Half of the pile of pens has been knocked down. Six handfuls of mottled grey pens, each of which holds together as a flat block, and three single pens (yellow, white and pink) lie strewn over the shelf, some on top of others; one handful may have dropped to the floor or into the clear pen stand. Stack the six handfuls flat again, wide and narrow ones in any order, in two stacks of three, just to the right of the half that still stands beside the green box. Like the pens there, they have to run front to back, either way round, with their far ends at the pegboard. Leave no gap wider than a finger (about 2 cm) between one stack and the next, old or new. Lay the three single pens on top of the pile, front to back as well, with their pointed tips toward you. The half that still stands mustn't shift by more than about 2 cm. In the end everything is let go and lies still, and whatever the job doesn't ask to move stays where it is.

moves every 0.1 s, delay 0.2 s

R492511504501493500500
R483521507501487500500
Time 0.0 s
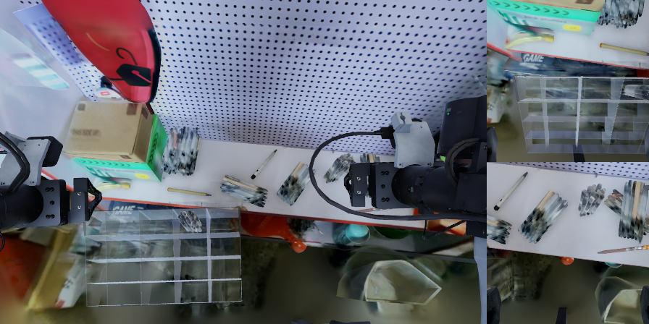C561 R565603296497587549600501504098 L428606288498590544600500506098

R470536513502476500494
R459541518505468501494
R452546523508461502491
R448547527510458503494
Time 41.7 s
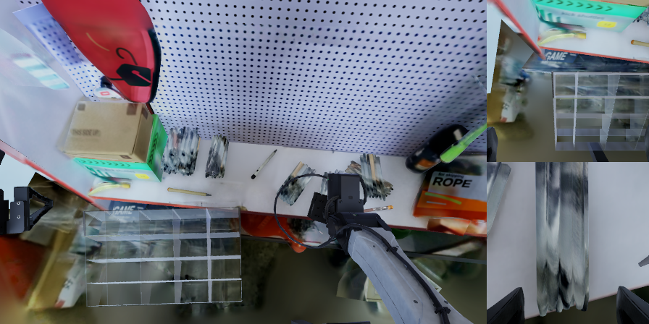C561 R566667306519587546594498466065 L407606285498589545600499505098

R500496503
hold
hold
hold
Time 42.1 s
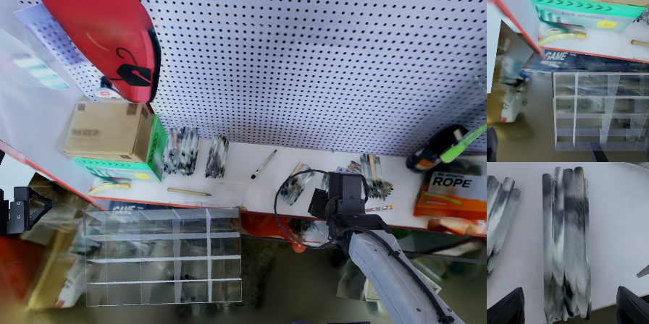C561 R566664308520584551594499465065 L407606285498589545600499505098

R503510509500499500500
R505520518
R508530525500498499500
R508533529
R508524528503497500500
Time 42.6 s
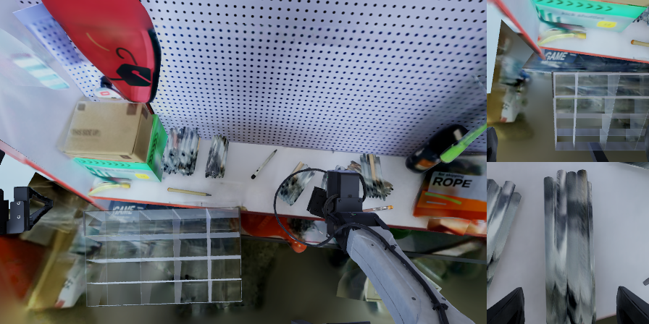C561 R566667310520584551594499465065 L407606285498589545600499505098

R507516528504497500500
R504504523505497500500
R503502516503497500500
R501501509501497501500
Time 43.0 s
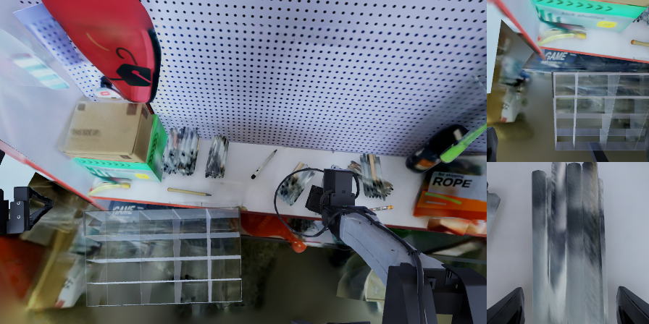C561 R568676316520584550594498465065 L407606285498589545600499505098

R501502506
R501502505
R501502505
R501501504
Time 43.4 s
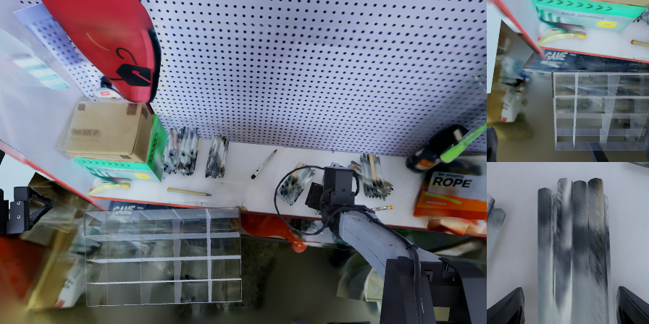C561 R569676318520583552594499466065 L407606285498589545600499505098

R500501503
hold
hold
hold
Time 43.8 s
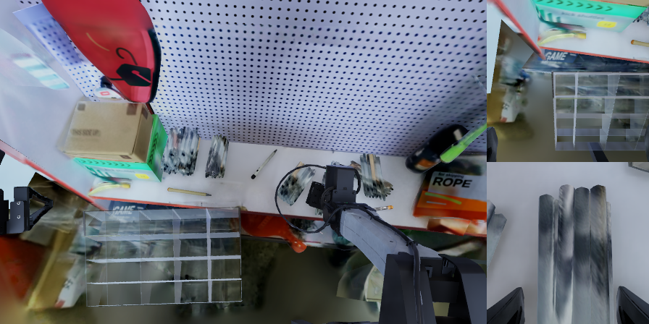C561 R569676319519583553595499468065 L407606285498589545600499505098

hold
hold
R501501499500501500460
R501501499500500500460
R501501499500500500460
